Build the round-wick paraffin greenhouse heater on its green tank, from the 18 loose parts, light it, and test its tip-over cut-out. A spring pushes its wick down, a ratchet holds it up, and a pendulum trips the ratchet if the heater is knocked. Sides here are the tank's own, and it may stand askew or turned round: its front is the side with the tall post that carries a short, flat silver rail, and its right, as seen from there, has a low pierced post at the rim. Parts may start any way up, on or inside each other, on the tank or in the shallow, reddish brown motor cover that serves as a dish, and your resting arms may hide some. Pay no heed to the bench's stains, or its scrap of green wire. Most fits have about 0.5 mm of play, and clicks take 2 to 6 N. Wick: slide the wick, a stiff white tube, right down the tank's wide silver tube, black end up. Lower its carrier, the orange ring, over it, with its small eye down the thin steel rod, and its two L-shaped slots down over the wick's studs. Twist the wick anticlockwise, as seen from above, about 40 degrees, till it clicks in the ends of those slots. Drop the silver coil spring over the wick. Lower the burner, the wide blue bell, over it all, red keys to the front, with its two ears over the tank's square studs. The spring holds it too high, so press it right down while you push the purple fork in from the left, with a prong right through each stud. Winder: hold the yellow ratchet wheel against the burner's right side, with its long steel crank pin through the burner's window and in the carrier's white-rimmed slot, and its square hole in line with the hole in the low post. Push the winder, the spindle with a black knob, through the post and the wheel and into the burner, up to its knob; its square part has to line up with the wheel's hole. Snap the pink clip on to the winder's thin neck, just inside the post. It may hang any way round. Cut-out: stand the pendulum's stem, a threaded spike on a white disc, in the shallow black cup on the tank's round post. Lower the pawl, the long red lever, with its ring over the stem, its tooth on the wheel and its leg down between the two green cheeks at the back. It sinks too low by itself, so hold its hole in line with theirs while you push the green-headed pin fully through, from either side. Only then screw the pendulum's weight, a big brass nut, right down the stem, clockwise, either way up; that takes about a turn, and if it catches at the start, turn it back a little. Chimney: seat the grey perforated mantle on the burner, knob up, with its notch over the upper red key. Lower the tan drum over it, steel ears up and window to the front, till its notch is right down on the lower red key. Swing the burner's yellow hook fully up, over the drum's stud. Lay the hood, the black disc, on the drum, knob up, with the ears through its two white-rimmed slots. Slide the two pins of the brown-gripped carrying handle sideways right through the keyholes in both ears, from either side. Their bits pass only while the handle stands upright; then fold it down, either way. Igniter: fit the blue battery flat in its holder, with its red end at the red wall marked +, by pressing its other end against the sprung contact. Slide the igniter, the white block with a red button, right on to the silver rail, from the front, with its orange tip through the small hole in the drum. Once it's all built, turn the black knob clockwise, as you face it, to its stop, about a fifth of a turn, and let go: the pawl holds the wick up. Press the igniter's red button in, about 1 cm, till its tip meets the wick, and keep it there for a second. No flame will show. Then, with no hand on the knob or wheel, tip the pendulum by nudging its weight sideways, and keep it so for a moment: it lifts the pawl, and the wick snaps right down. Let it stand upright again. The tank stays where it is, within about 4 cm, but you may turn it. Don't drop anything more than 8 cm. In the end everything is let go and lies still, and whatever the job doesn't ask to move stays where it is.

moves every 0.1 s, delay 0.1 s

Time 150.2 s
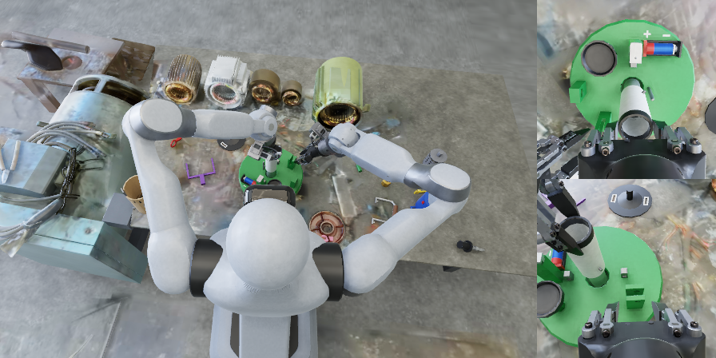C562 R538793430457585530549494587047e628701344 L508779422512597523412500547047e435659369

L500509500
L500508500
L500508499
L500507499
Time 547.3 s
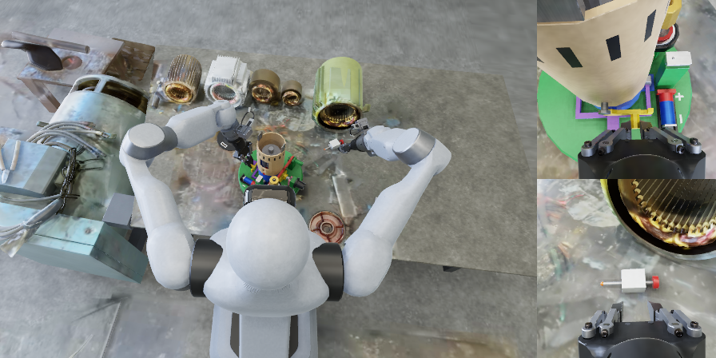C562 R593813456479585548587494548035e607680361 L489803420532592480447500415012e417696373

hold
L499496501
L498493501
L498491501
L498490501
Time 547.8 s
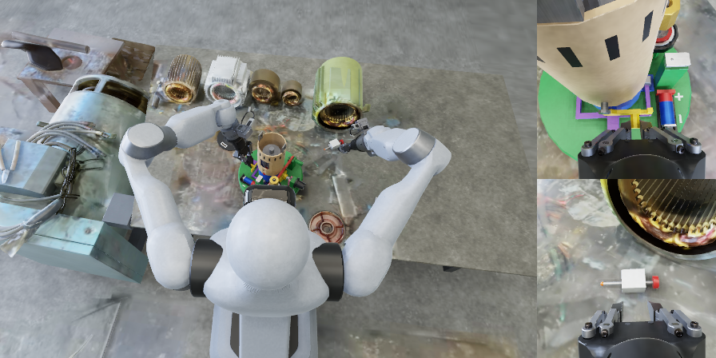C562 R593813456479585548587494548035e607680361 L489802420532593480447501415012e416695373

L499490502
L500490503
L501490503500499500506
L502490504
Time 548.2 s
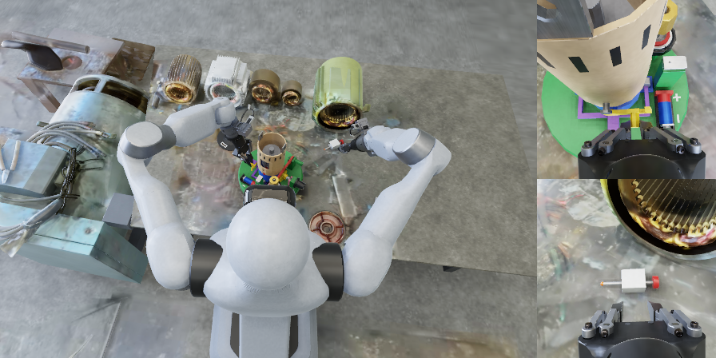C562 R593813456479585548587494548035e607680361 L489799421532593480447500415013e416694373

L503490505
L503490507
L504490508
L505491509
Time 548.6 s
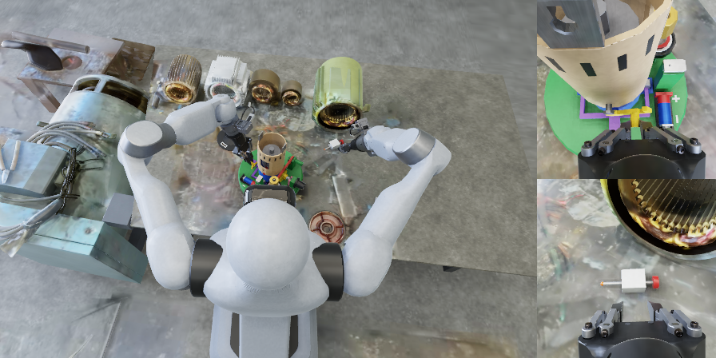C562 R593813456479585548587494548035e607680361 L489797421531593479447499415013e417693373

L506491510
L506492511
L508492513
L509493514
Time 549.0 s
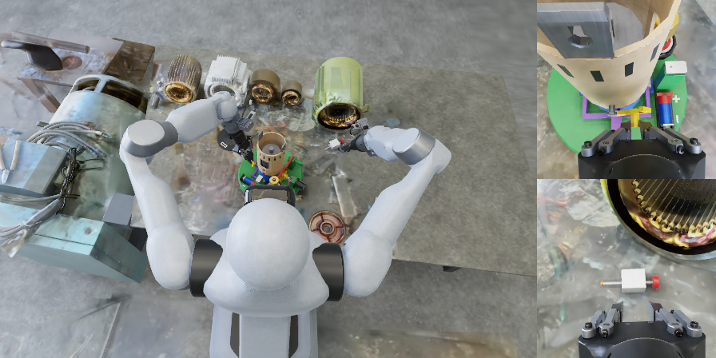C562 R593813456479585548587494548035e607680361 L489795422531593478447497415013e418692374

L510494515
L511495516502499498500
L510497514503499498514
L510497514504499498500
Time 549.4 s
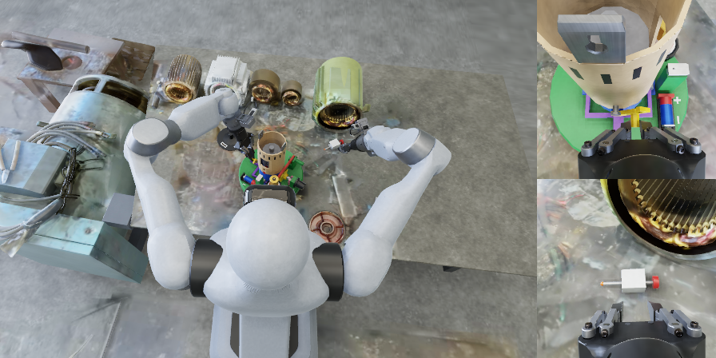C562 R593813456479585548587494548035e607680361 L491794425531593478447498415017e421693375

L509498511503499498496
L508498509502499498490
L508498510503499498492
L508498510503499498500
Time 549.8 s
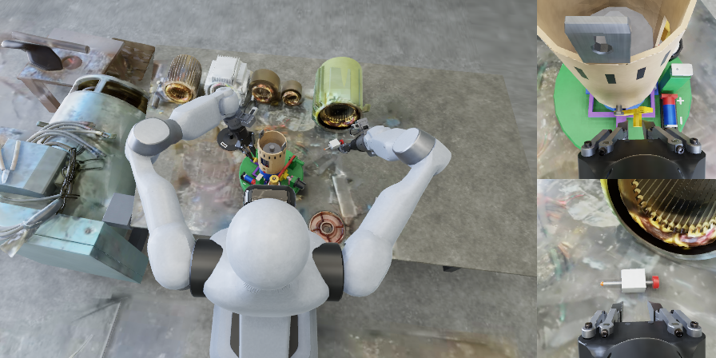C562 R593813456479585548587494548035e607680361 L491794426531593479447499415019e421693375

L508498509503499498500
L508498509503499498500
L508498509503499498507
L508498509503499498500
L508498509503499498500
L508498509503499498500
L508498509503499498500
L508498509502499498500
L506498506502499499514
L504498502501499499507
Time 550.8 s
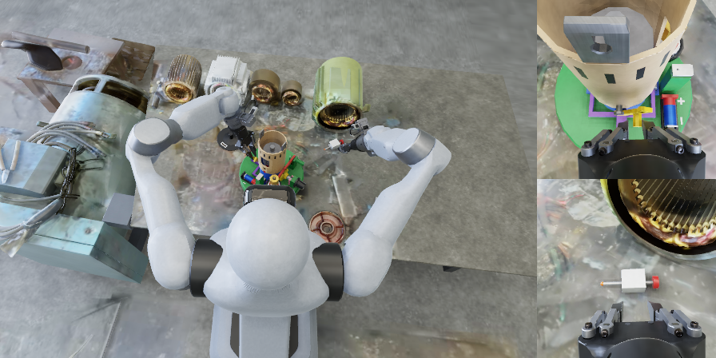C562 R593813456479585548587494548035e607680361 L492794426531593479447499415021e421692375

L496477505
L486456509
L490466511
L498488506
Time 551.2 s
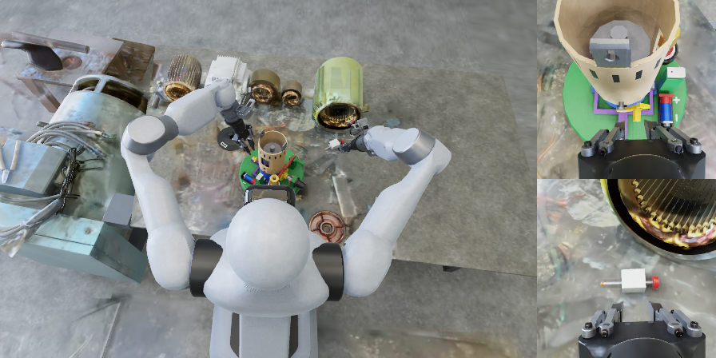C562 R593813456479585548587494548035e607680361 L489784429532593480448500415026e420689374

L501501498
L502501498
L502501498
L501501499
hold
hold
L501501499
L501501499
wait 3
L501514495
L501527489
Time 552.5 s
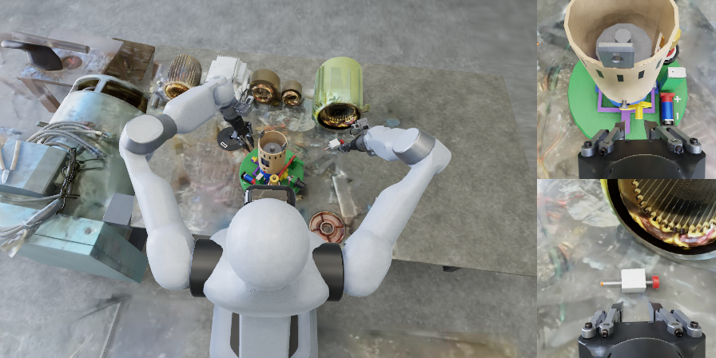C562 R593813456479585548587494548035e607680361 L489784429533593481448501415026e419689374

L499522490
L503518494
L507518498
L506519495
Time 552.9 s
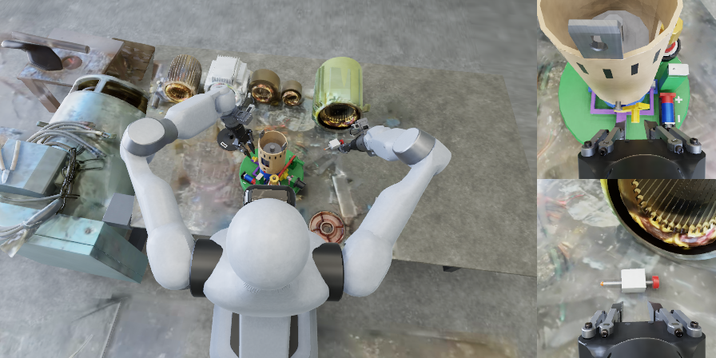C562 R593813456479585548587494548035e607680361 L491793426533592480448501415026e419692374

L502510497500500500483
L501502500500500500483
L500500501500500500489e503497501
hold
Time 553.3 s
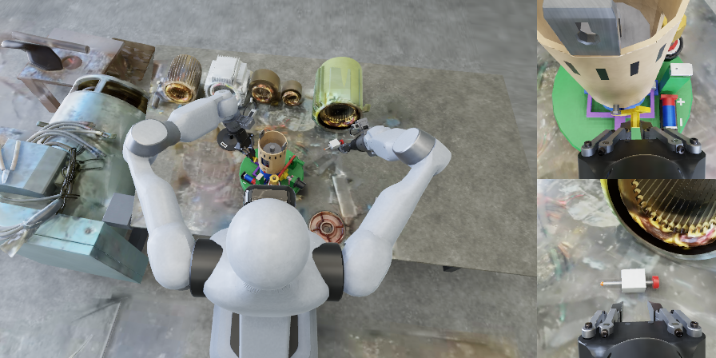C562 R593813456479585548587494548035e607680361 L491796425533592480448500415013e420693374

hold
hold
L501498503501500501506
L502496504
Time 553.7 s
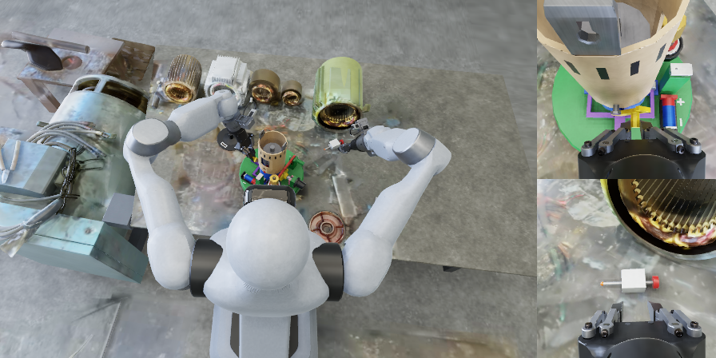C562 R593813456479585548587494548035e607680361 L491796425532592480448500415013e421692375

L503495506
L503494507
L504494509
L505494510
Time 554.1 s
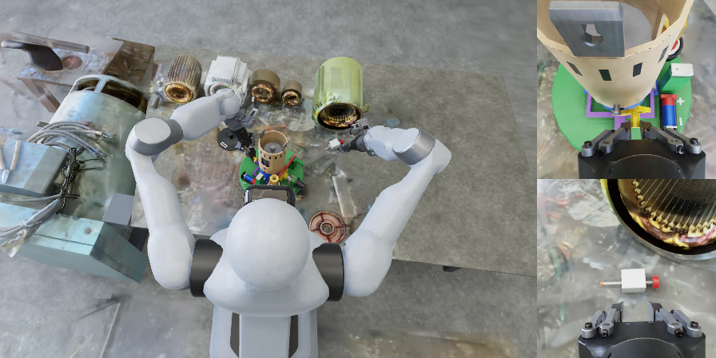C562 R593813456479585548587494548035e607680361 L491795425531593479447498415013e422692375

L506495511
L507495512
L508495514503499498514
L509496516503498497500
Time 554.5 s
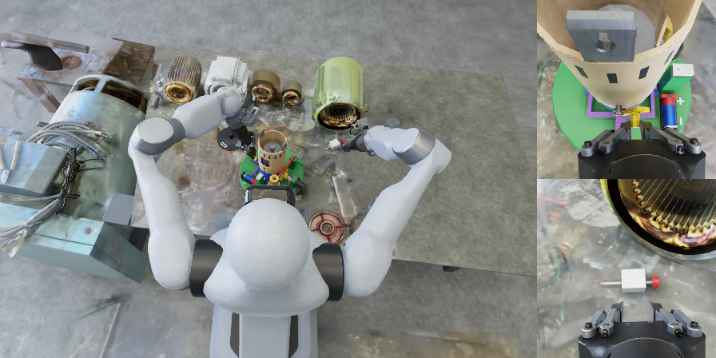C562 R593813456479585548587494548035e607680361 L492795427531593479447498415015e424693376

L506498510502499498496
L503500505501499499491
L503499504501499499494
L503499504
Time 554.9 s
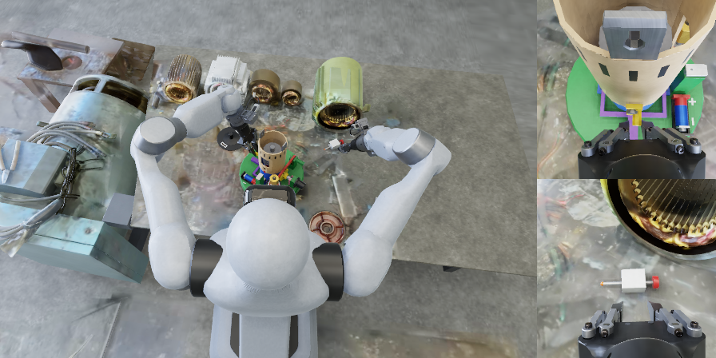C562 R593813456479585548587494548035e607680361 L494794430533593481448501415016e425693376

L503499504
L503499504
L503499503
L502499503
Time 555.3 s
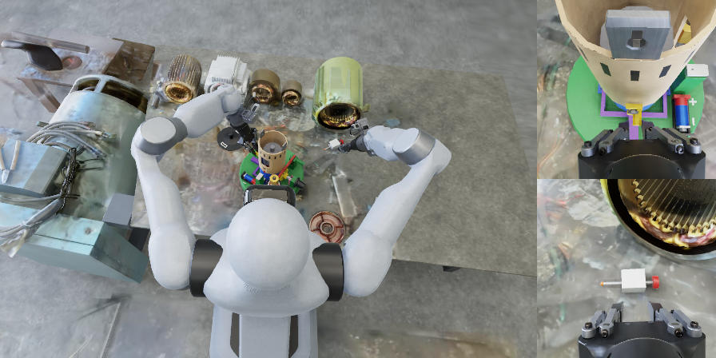C562 R593813456479585548587494548035e607680361 L494794430533593481448501415017e425693376

L502499503
L503499503
L503499503
L502499503
L500499499500500500509
L497499495499501501509
L490477499499501501506
L483456508
L490465511
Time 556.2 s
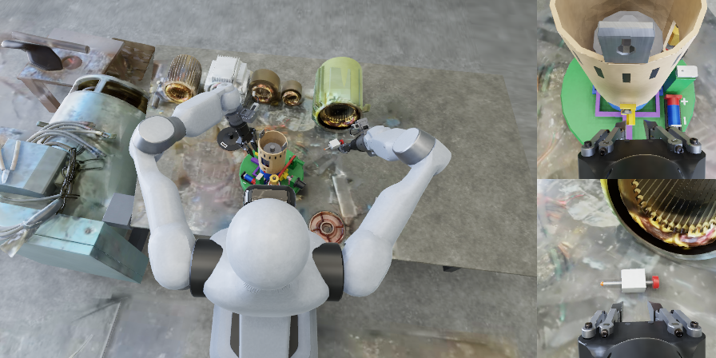C562 R593813456479585548587494548035e607680361 L491789429531593479447499415025e424691376

L498488506
hold
hold
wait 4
R499501501501500500517
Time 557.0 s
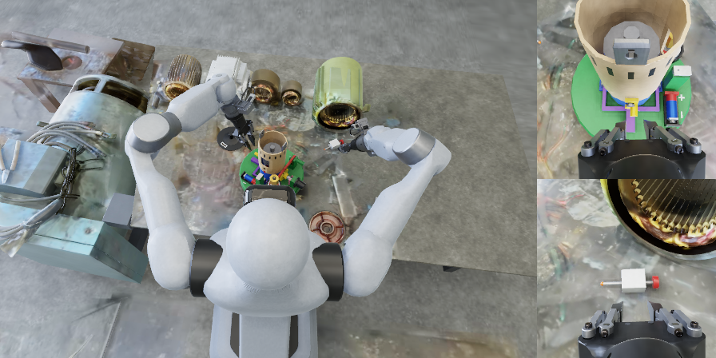C562 R593813456479585548587494548035e607680361 L490783432532593480447500415025e423688375

R499502502502500501517
R498504502502500501512
R498504502
R498503503502500501500
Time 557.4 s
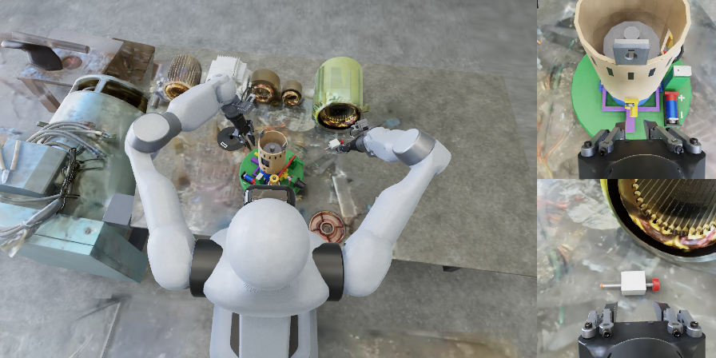C562 R592814457478584550587494548052e607681361 L490783432532593480447500415025e423688375

R498503504
R499504502501500501500
R498503504502499501500
R497503503
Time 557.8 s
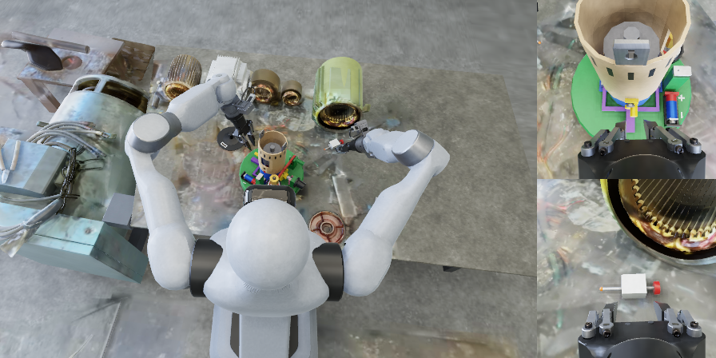C562 R591815458477582552587494549052e607683361 L490783432532593480447500415025e423688375

R498504502502500501500
R497503503
R499504502502500500500
R499504503
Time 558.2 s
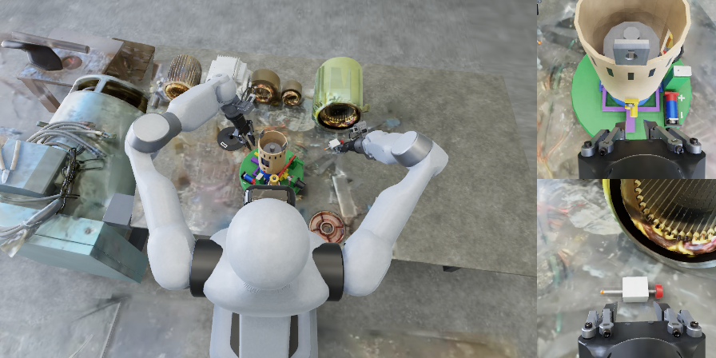C562 R590816460476581554587493549052e607685362 L490783432532593480447500415025e423688375

R499505502
R499504502
R498504503
R497504503
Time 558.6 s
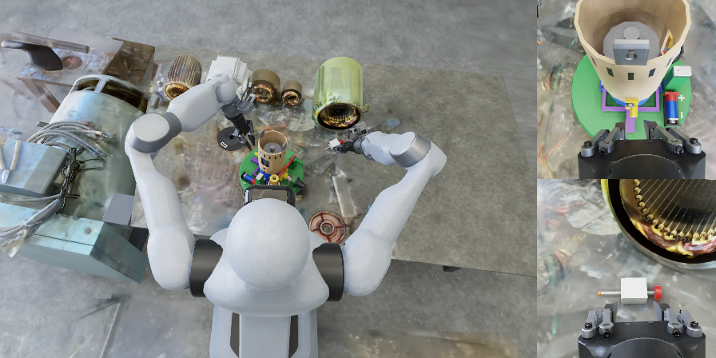C562 R590817461476580555587492549052e607686362 L490783432532593480447500415025e423688375

R497504502
R497504502
R497505502
R497504503
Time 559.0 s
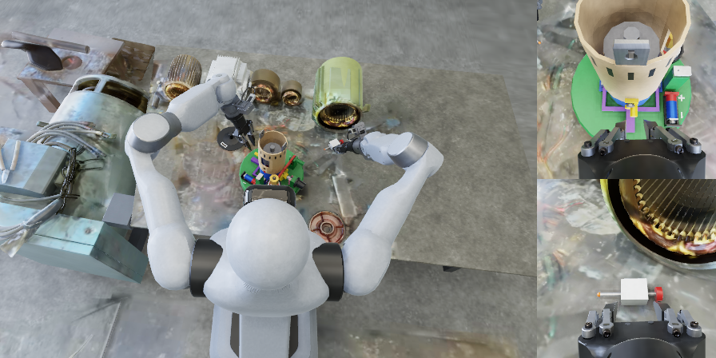C562 R590819462476580555587492549053e606688363 L490783432532593480447500415025e423688375

R498504503
R498504503
R498505502
R497504502
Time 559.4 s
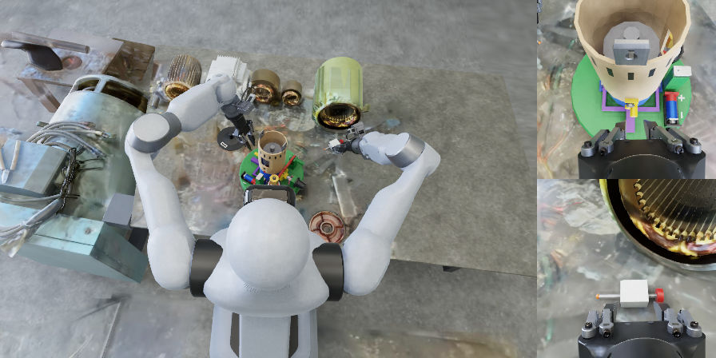C562 R589821463476580555587492549053e605690364 L490783432532593480447500415025e423688375

R497504502
R498504502
R499503501499500501460
R499501500499500501460
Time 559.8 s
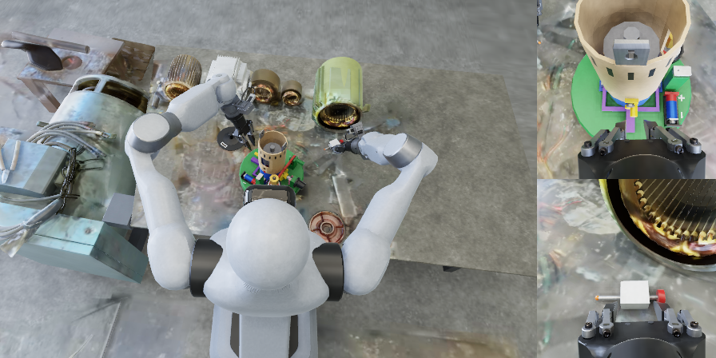C562 R589822464476580555587493549047e604691365 L490783432532593480447500415025e423688375

R499500500500500500460
R498500500500500500461
R498500500500500500461
R498500500500500500461
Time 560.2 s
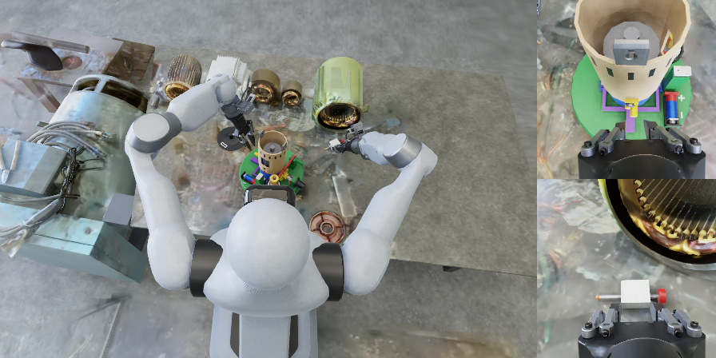C562 R589822464476580555587493549040e605690364 L490783432532593480447500415025e423688375

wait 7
R500482500
R500465500
R503472503
R503492501
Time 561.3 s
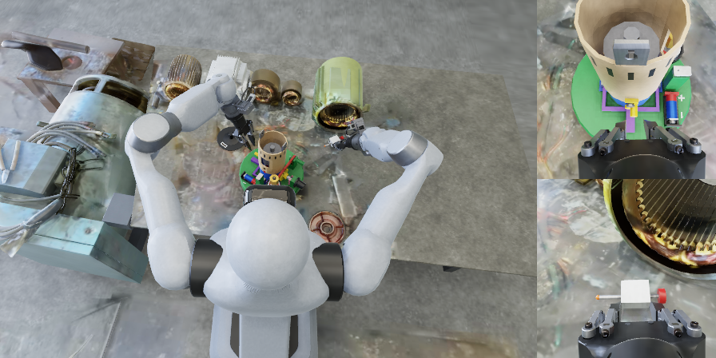C562 R588814464475580554587494549040e605686363 L490783432532593480447500415025e423688375

R503502497
R503501499
R503501499
R504501500
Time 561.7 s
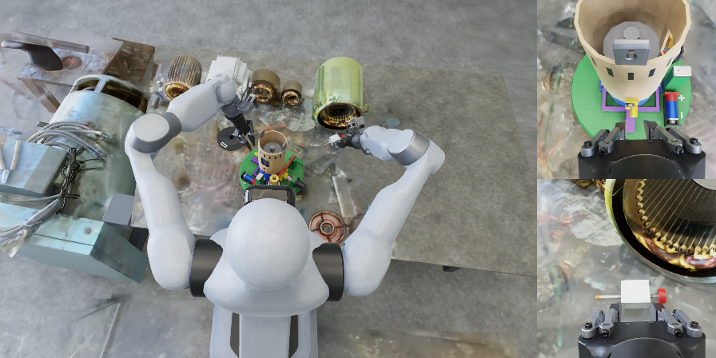C562 R588813464475580554587494549040e605684363 L490783432532593480447500415025e423688375

R504501500
R503500500
R503500500
R503501500
R503501500
R503500500
R503500500
R503501500
R503501500
R503500500
R503500500
R503501500
R503501500
R503500500
R503500500
R503501500
R503501500
R503500500
R503500500
R501500499500499499490e501499499
R496497496500496498490e500496499
R488493493500492496490e498490499
R482488490500488493490e497485498
R476484487499484491490e496481497
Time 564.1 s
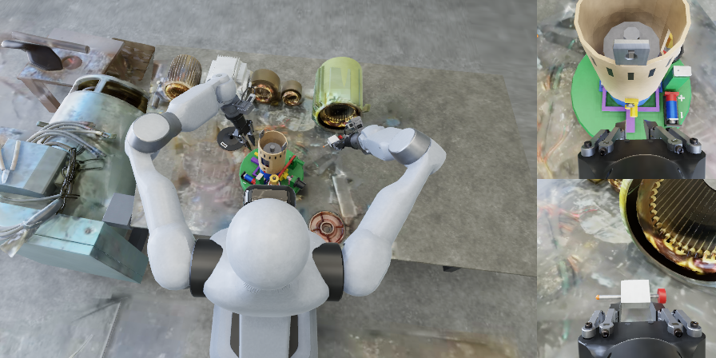C562 R584812461475582552582489556040e605681362 L490783432532593480447500415025e423688375

R472480485500482490490e495477496
R471476484502480488490e494473494
R472474482503477485490e493471493
R473470483504476484490e493470491
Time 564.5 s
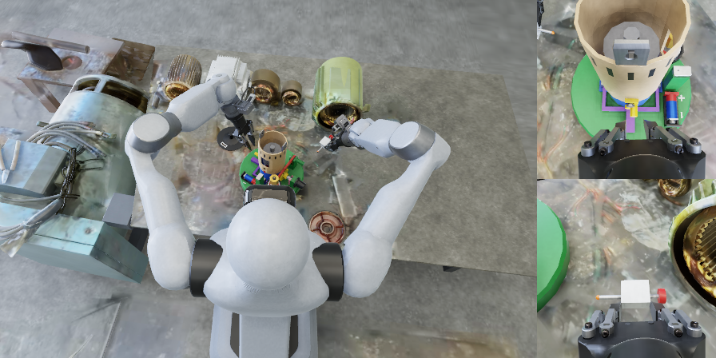C562 R572802454477587544555474579040e602670360 L490783432532593480447500415025e423688375

R474466484505475483490e493469489
R477464485507474482490e492468487
R478462488509474482490e492468486
R480462489509475482490e492470484
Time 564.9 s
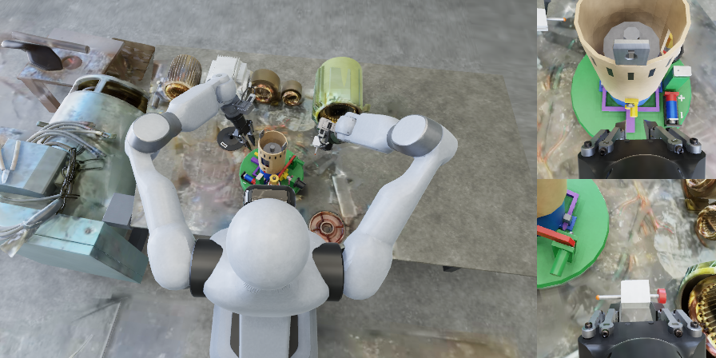C562 R562790449484588545518458589040e599659356 L490783432532593480447500415025e423688375

R480461491510476483490e493472483
R480461493512477484490e493473483
R481463493512479485490e493476483
R482466493510481486490e494479484
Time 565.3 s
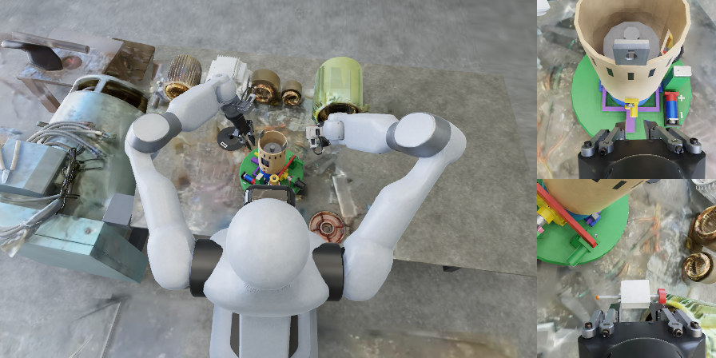C562 R553774445489583554474445580040e596648350 L490783432532593480447500415025e423688375

R483469495510484488490e495483486
R485474496508487491490e496486488
R488482496506490494490e497490491
R494489498504495496490e498494494
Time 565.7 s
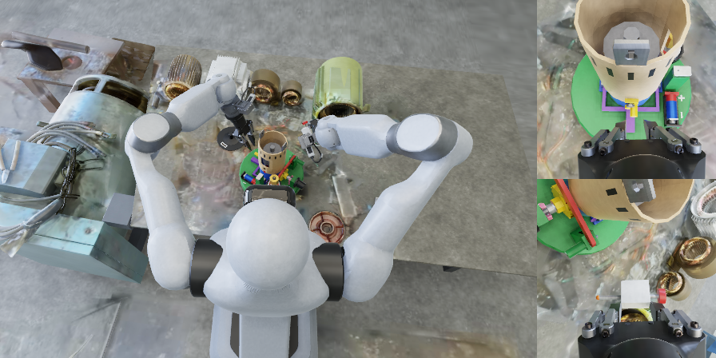C562 R546761443489577563447442562040e594641344 L490783432532593480447500415025e423688375

R498496499e499498498
hold
hold
hold
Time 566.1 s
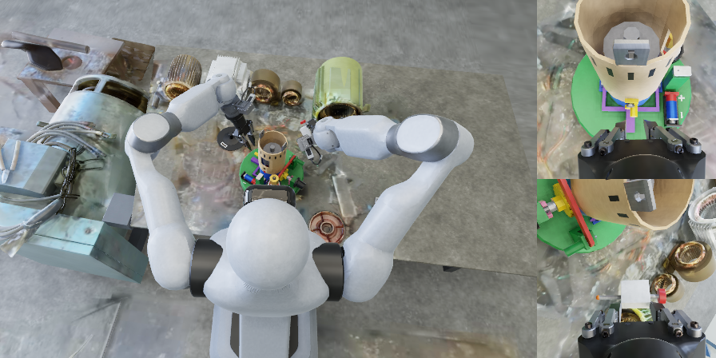C562 R545761442489577563446442561040e594640343 L490783432532593480447500415025e423688375

hold
R500498501501499499490e500499499
R498495502502496498490e499498498
R494491502505492495490e497496497
R490486503507489493490e495494496
R485484502509486491490e493492495
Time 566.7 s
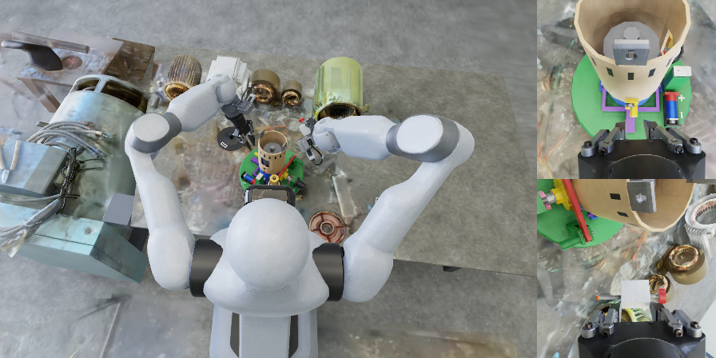C562 R542757443487573567435443550040e592638342 L490783432532593480447500415025e423688375

R481480501511483490490e491490494
R476479497511480488490e490489492
R470477494512478487490e489488491
R465478489513476487490e488488491
